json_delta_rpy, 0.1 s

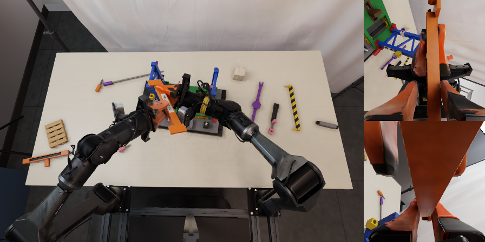R 318 84 360, 35 94 -2, 45 -15 88, 16. L 248 74 386, 64 -67 -38, 42 -11 90, 28. Camera 2 -3 980, 33 3 -94, 2 -100 -3

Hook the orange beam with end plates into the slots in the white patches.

{"right": {"position": {"x": 5.5, "y": -6.9, "z": 2.6}, "rotation": {"roll": 2.1, "pitch": 6.0, "yaw": -3.7}, "grip": 0.00}, "left": {"position": {"x": -6.0, "y": 7.1, "z": 3.6}, "rotation": {"roll": 0.5, "pitch": -0.2, "yaw": 0.0}, "grip": 0.29}}
